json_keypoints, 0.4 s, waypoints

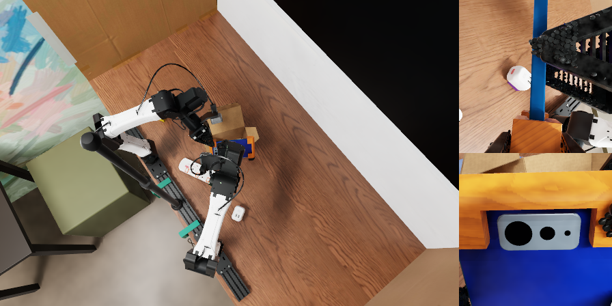R 257 2 307, 36 60 -72, 36 62 70, 76. L 229 60 324, 19 -78 -60, -34 -63 70, 22. Camera 56 -272 1349, 19 24 -95, 81 -59 1
{"right": {"points": [214.4, -69.9, 392.6, 239.9, -27.7, 273.2, 274.6, 31.4, 339.9]}, "left": {"points": [206.5, 153.2, 396.3, 221.7, 46.9, 338.6, 235.8, 73.3, 309.1]}}

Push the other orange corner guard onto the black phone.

{"right": {"points": [203.7, -63.7, 391.3, 227.9, -2.8, 287.2, 246.1, 31.2, 325.5]}, "left": {"points": [218.3, 153.0, 397.5, 232.7, 53.8, 330.7, 239.5, 66.3, 316.7]}}
